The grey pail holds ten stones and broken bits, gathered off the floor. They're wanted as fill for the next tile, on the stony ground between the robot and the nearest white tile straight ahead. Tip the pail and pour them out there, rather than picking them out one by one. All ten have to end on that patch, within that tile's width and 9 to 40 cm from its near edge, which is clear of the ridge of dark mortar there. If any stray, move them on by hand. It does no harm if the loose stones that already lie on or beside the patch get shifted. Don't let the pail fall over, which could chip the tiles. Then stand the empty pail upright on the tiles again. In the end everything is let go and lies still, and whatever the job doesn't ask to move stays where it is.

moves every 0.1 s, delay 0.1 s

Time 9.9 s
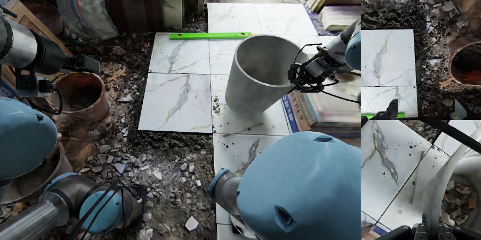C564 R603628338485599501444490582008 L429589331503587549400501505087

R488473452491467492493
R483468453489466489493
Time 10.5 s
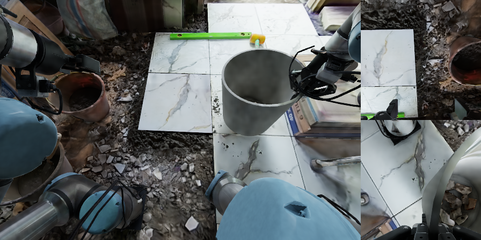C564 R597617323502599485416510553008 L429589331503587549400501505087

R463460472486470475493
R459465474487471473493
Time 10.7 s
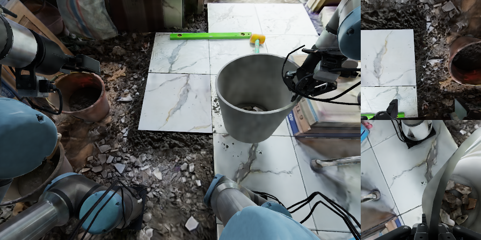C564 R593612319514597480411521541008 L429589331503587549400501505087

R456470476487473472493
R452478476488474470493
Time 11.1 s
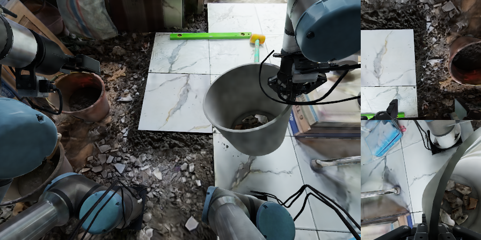C564 R581605313541588476412545517008 L429589331503587549400501505087

R446499475490478466493
R445506474492480464493
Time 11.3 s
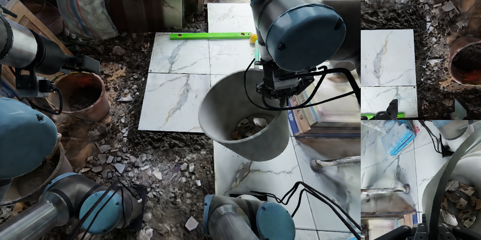C564 R575604310554581477418557507007 L429589331503587549400501505087

R444511472493481463493
R443518470495482462493
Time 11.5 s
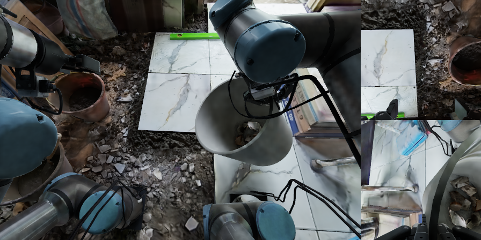C564 R568605307567571478427569499007 L429589331503587549400501505087

R442523468496483461493
R441529465498483461493
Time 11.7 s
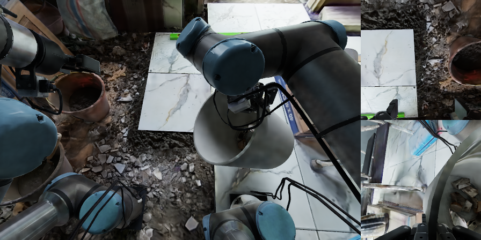C564 R561608303579559482439579492007 L429589331503587549400501505087

R441534462500484460493
R441540459502484461493
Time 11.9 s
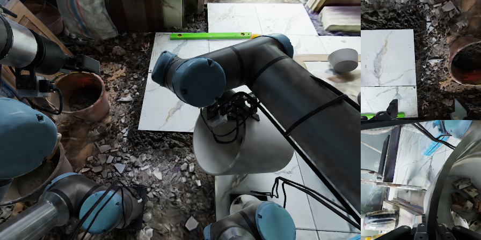C564 R554611299588545487453587488007 L429589331503587549400501505087

R442545457503484462493
R448534459504485465493
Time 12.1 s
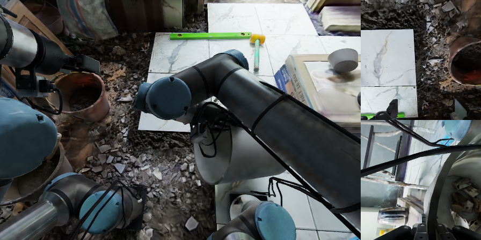C564 R546617294595531493468594486007 L429589331503587549400501505087

R454523461504486469493
R465511468504489476493
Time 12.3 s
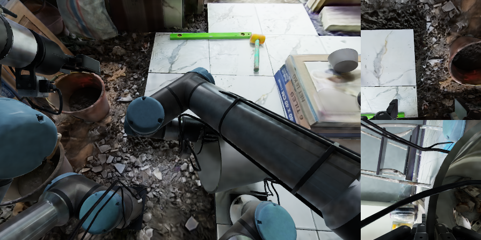C564 R540621289599517499483598487008 L429589331503587549400501505087

R474503475503492482492
R484499484502495488492
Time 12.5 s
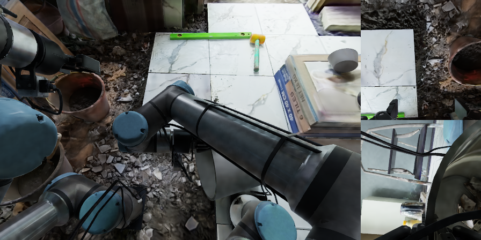C564 R536622285600508503493599488008 L429589331503587549400501505087

R491498491501497493492
R495498495500498496492
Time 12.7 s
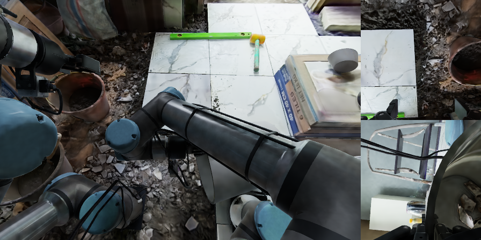C564 R534622284600503505497599489008 L429589331503587549400501505087

R498499498
hold
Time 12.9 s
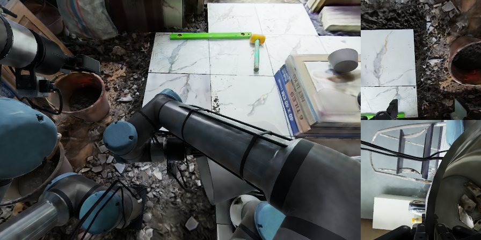C564 R534622283600502506498599489008 L429589331503587549400501505087

hold
hold
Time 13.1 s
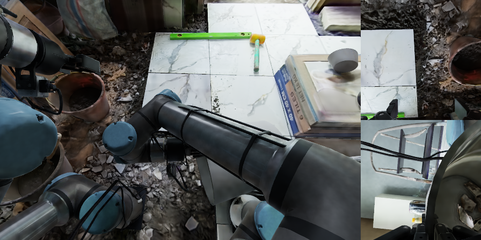C564 R533622283600502506499599489008 L429589331503587549400501505087

hold
hold
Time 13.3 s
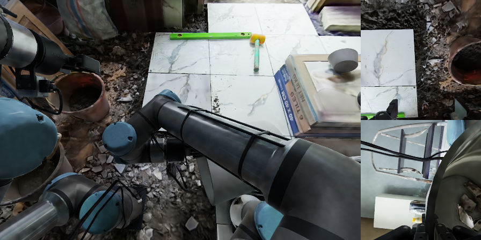C564 R533622283600502506499599489008 L429589331503587549400501505087

hold
hold
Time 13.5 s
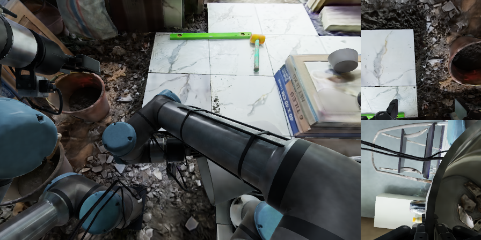C564 R534622283600501506499599488008 L429589331503587549400501505087

hold
R497501499501500498492
R493501497501500497492
R485503495502500494492
R478505492503500491492
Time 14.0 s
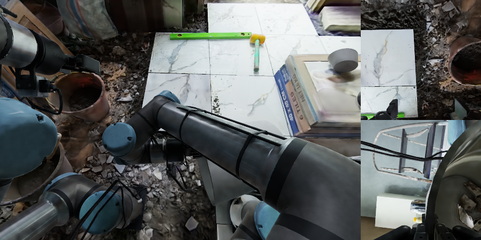C564 R533622283600500506501599489008 L429589331503587549400501505087

R470510489503500488492
R464514487504500485492
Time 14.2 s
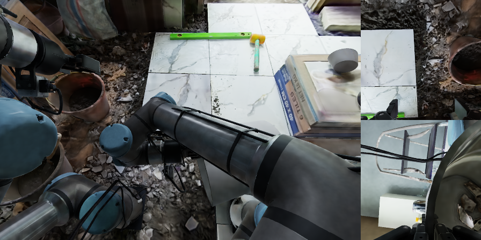C564 R530623282600495506505599490008 L429589331503587549400501505087

R460516486504500484492
R457517485504500483492
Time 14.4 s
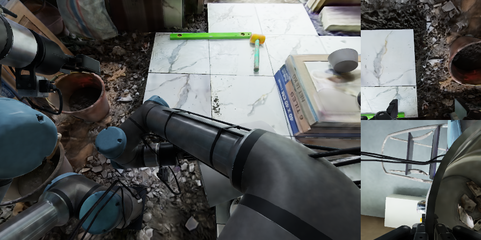C564 R525625280599489506512599491008 L429589331503587549400501505087

R457516486504500483492
R458513486504500483492
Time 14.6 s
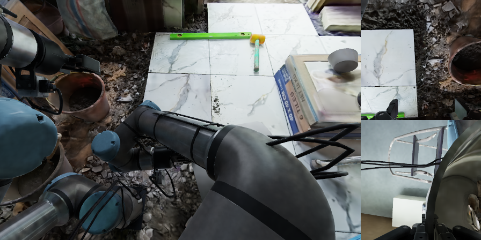C564 R520627278598482506519598493008 L429589331503587549400501505087

R460510488504500484492
R462507489504500484492
